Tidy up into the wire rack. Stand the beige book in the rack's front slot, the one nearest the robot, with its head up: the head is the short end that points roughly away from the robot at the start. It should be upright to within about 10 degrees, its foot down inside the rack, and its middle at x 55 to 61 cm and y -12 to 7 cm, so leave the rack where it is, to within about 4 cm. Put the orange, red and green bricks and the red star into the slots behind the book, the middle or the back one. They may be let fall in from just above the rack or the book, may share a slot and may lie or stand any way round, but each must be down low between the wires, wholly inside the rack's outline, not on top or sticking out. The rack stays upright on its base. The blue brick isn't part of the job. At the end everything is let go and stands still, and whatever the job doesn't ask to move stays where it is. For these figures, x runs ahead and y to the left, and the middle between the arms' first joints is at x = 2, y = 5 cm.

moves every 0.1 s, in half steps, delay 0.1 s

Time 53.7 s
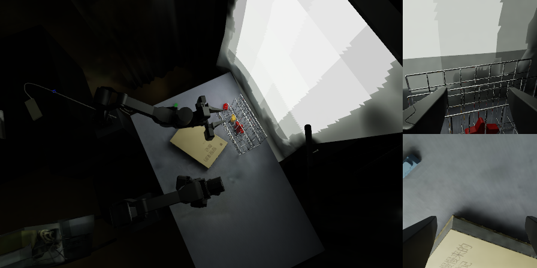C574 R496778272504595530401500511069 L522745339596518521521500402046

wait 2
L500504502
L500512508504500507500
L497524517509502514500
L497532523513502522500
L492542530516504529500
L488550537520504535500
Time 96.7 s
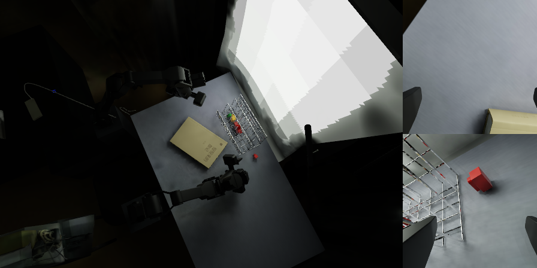C574 R549783292564552557533549419069 L482777371512599505590491457085

R522490510480482455500
R520492508481484459500
R515494505482486463500
R511492506483488469500
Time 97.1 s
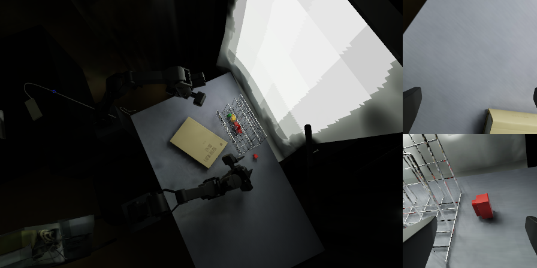C574 R553781294569539560555525420069 L482777371512599505590491457085

R509494504486490472500
R507496503489494478500
R506498501493496485500
R504500499494498493500
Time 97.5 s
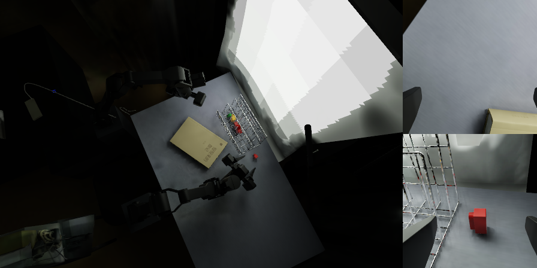C574 R555779295572532562564507423069 L482777371512599505590491457085

hold
hold
hold
hold
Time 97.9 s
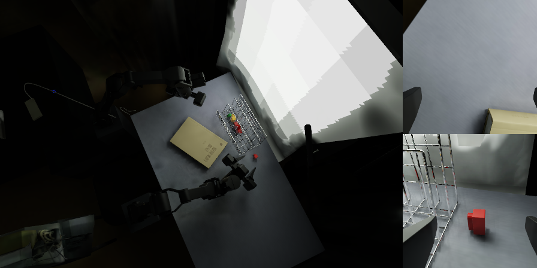C574 R555779295572531562564505424069 L482777371512599505590491457085

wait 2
R505508505502498498494
R510516510503498495494
R513518512503498493490
R513518514503498493500
R513516514503498493489
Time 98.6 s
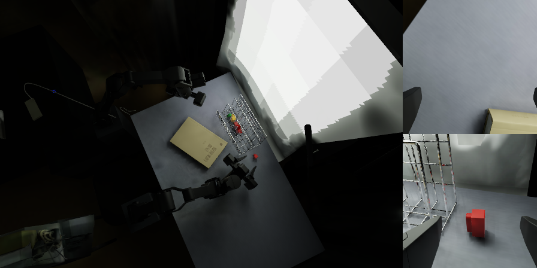C574 R558782297572528563565504424056 L482777371512599505590491457085

R511518514501498494500
R508510509
R508510507501498496496
R508510509501498496494
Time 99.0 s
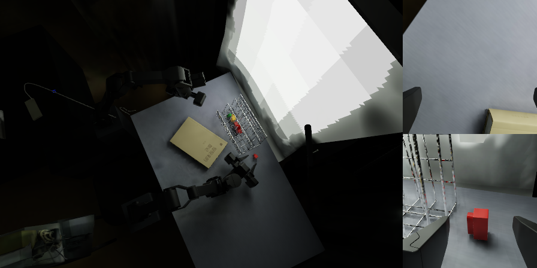C574 R559785299572525565566502425047 L482777371512599505590491457085

R508512509501498496500
R506510511
R508510509501498496494
R508508509
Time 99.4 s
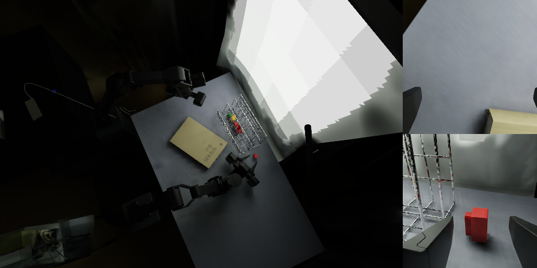C574 R561788300572523565567502426042 L482777371512599505590491457085

R505506505
R506504507
R506506507502498498500
R506504509
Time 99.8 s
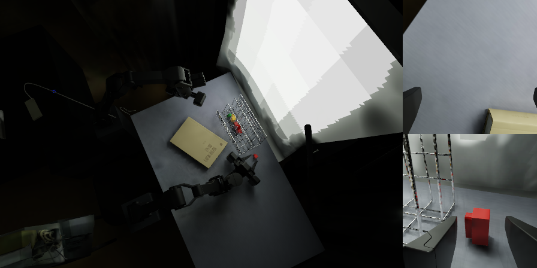C574 R562789301572521566567501426037 L482777371512599505590491457085

R506506507
R506504507
R505504505502500498500
R504506507
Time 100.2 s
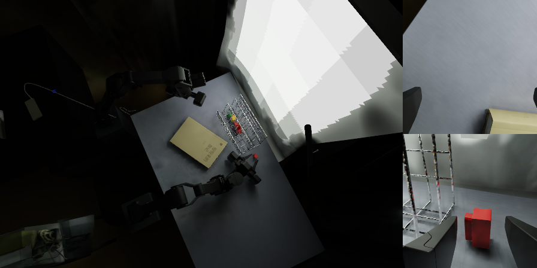C574 R564790302572520567568500427037 L482777371512599505590491457085

R506506507
R505504505
R505504503500498498500
R503504505
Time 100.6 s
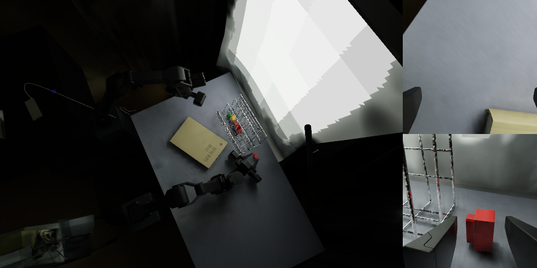C574 R564791304572519567568500427037 L482777371512599505590491457085

R506504507
R506504507
R505502503
hold
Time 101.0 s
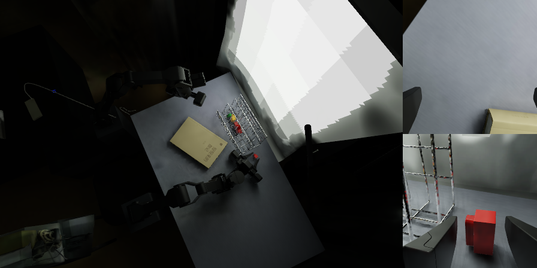C574 R565792305572519567568500427037 L482777371512599505590491457085

hold
hold
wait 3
R500500500500498498463
R500500500500498500463
